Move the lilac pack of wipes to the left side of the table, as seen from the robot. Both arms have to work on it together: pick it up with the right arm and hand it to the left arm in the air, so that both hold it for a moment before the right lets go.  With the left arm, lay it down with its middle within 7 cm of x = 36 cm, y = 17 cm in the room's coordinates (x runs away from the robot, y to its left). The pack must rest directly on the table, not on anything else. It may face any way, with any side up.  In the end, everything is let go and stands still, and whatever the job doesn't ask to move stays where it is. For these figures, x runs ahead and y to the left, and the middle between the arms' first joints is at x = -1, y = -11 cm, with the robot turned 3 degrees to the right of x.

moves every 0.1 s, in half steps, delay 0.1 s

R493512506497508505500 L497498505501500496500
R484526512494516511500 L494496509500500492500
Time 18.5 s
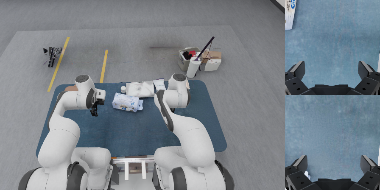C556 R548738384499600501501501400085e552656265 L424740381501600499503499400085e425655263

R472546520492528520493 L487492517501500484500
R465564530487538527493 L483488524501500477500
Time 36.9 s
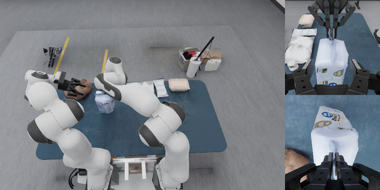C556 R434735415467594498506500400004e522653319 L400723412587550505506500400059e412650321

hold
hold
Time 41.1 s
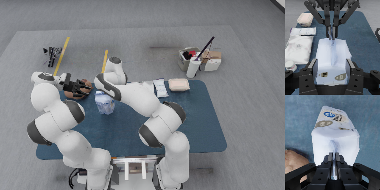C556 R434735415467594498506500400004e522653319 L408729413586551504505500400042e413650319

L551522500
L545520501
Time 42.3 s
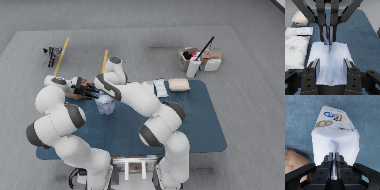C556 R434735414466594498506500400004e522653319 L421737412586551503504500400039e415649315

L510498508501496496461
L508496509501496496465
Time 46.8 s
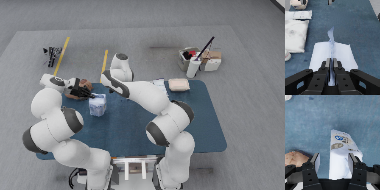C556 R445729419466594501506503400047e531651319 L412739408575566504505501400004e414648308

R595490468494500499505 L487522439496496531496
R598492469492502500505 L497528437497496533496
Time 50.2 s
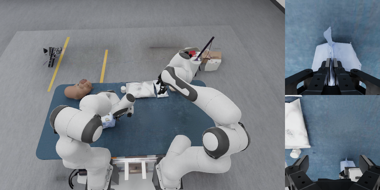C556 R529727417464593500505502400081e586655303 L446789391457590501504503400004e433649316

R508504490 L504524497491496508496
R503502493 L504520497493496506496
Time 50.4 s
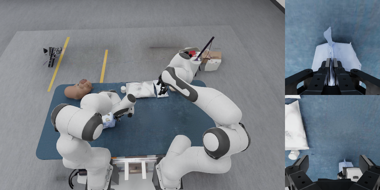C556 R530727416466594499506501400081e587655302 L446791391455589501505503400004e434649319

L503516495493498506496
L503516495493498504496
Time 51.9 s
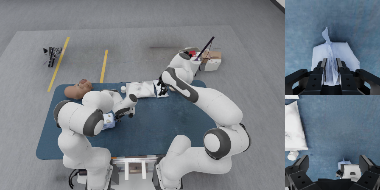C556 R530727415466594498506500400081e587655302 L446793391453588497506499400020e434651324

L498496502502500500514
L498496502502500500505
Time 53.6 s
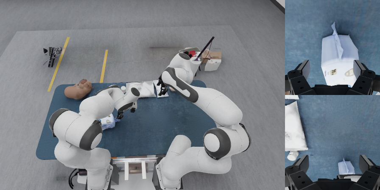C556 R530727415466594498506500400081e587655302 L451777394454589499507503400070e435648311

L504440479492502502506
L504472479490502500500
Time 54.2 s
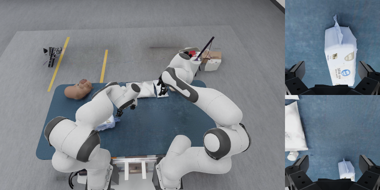C556 R530727415466594498506500400081e587655302 L451764394453588501506504400085e434647301

L507504484492500500500
L506502491
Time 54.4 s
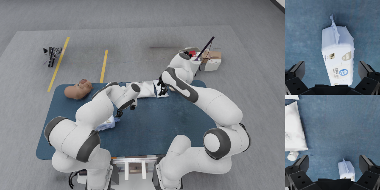C556 R530727415466594498506500400081e587655302 L451764392453588499506502400085e434647301

L505500497
hold
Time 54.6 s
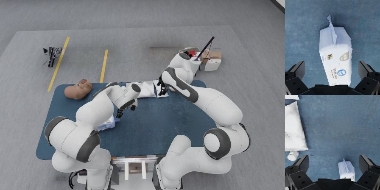C556 R530727415466594498506500400081e587655302 L452764391453588498506501400085e434647301

L501500504
L501500504
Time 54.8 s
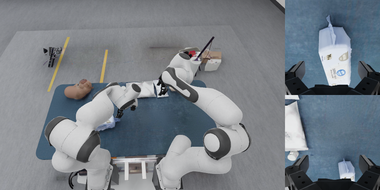C556 R530727415466594498506500400081e587655302 L452764391453588497506500400085e434647300

L499502504
hold
hold
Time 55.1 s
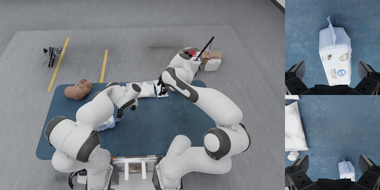C556 R530727415466594498506500400081e587655302 L452764391453588497506500400085e434647301

hold
hold
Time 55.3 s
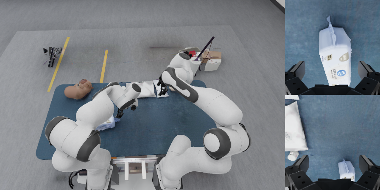C556 R530727415466594498506500400081e587655302 L452764391453588497506500400085e434647301

hold
hold
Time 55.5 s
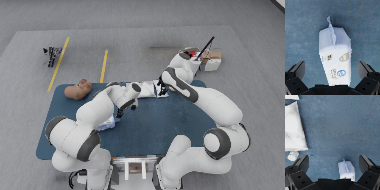C556 R530727415466594498506500400081e587655302 L452764391453588497506500400085e434647301

hold
hold
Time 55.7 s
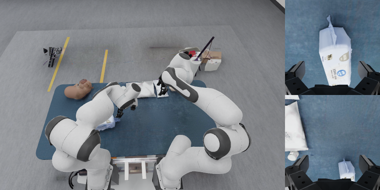C556 R530727415466594498506500400081e587655302 L452764391453588497506500400085e434647301

hold
hold
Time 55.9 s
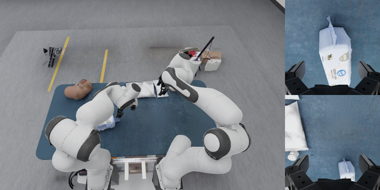C556 R530727415466594498506500400081e587655302 L452764391453588497506500400085e434647301

hold
hold
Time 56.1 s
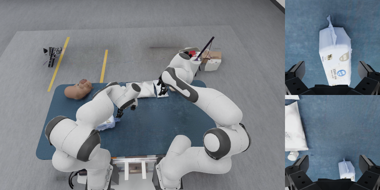C556 R530727415466594498506500400081e587655302 L452764391453588497506500400085e434647301

hold
hold
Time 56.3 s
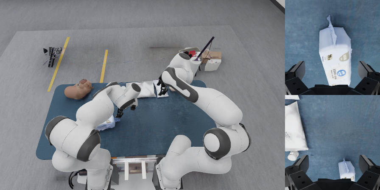C556 R530727415466594498506500400081e587655302 L452764391453588497506500400085e434647301

hold
hold
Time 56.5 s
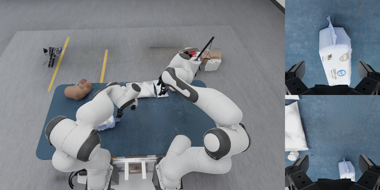C556 R530727415466594498506500400081e587655302 L452764391453588497506500400085e434647301

hold
hold
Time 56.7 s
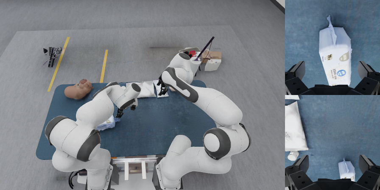C556 R530727415466594498506500400081e587655302 L452764391453588497506500400085e434647301

done
